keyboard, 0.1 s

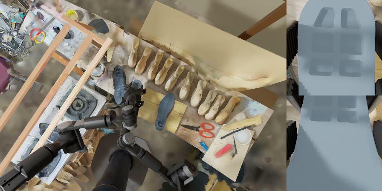R -48 1250 78, 17 55 82, 98 0 -20, 63. L -39 1251 120, 9 90 42, 98 0 -21, 59. Camera 1364, 0 100 5, 100 0 0

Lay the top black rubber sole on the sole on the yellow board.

R> x10 L> x9
